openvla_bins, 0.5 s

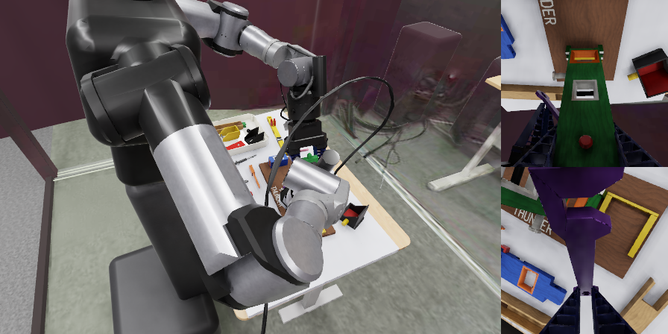R 124 143 840, 1 33 94, 69 68 -25, 13. L 168 8 853, 11 90 41, 96 -21 20, 52. Camera 821, 0 -69 -72

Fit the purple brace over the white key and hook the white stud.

128 128 128 128 128 128 0 131 134 120 143 124 130 29
